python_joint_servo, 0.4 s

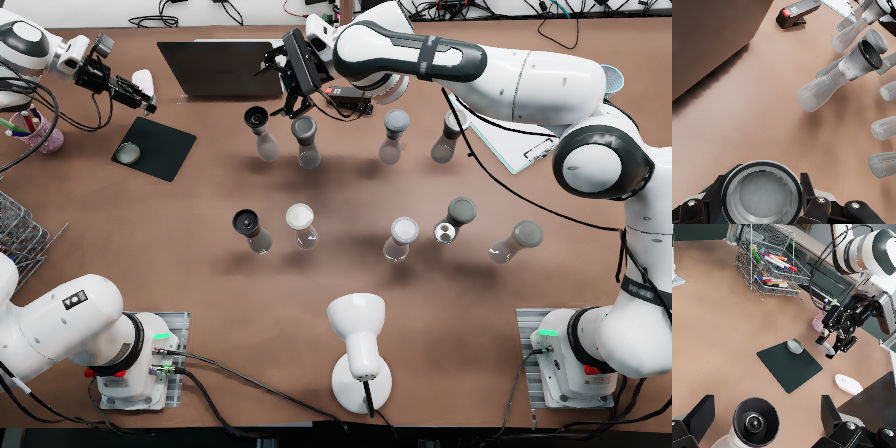R joints 19 55 44 -70 31 148 -114, 523 199 275, -13 87 -47, 83 36 43, 89. L joints 35 33 -22 -100 -31 107 82, 592 521 152, -13 -71 -69, -75 -39 54, 64. Camera -44 18 1044, 32 2 -95, -1 -100 -2
right.servo_j([0.331, 0.964, 0.769, -1.223, 0.538, 2.581, -1.985])
right.gripper.move(0.089)
left.servo_j([0.608, 0.579, -0.380, -1.744, -0.545, 1.869, 1.429])
left.gripper.move(0.064)

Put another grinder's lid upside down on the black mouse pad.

right.servo_j([0.452, 0.940, 0.614, -1.104, 0.414, 2.464, -1.776])
left.servo_j([0.466, 0.490, -0.273, -1.843, -0.278, 2.134, 1.269])
left.gripper.move(0.023)
